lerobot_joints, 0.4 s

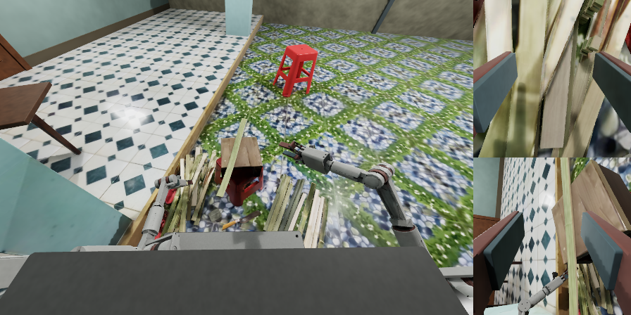R joints 109 -55 -102 -115 54 56 63, 567 -220 576, 74 53 -42, -13 -49 -86, 45. L joints -99 -111 75 -69 8 49 2, 640 305 131, 46 -15 -87, 14 -96 24, 59. Torso joints 149. Base. Camera 117 0 1094, 61 -2 -79, -2 -100 2
{"right_j1.pos": 109.1, "right_j2.pos": -55.0, "right_j3.pos": -101.8, "right_j4.pos": -115.3, "right_j5.pos": 53.5, "right_j6.pos": 56.5, "right_j7.pos": 62.7, "right_grip.pos": 58, "left_j1.pos": -99.4, "left_j2.pos": -110.5, "left_j3.pos": 74.9, "left_j4.pos": -69.2, "left_j5.pos": 7.8, "left_j6.pos": 48.7, "left_j7.pos": 2.3, "left_grip.pos": 76, "t1.pos": 149.5, "forward.pos": 0.0, "left.pos": 0.0, "turn_left.pos": 0.0}

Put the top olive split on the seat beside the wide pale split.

{"right_j1.pos": 109.1, "right_j2.pos": -55.0, "right_j3.pos": -101.8, "right_j4.pos": -115.3, "right_j5.pos": 53.5, "right_j6.pos": 56.5, "right_j7.pos": 62.7, "right_grip.pos": 59, "left_j1.pos": -96.6, "left_j2.pos": -114.2, "left_j3.pos": 73.6, "left_j4.pos": -69.1, "left_j5.pos": 20.9, "left_j6.pos": 40.9, "left_j7.pos": 3.8, "left_grip.pos": 76, "t1.pos": 149.5, "forward.pos": 0.0, "left.pos": 0.0, "turn_left.pos": 0.0}
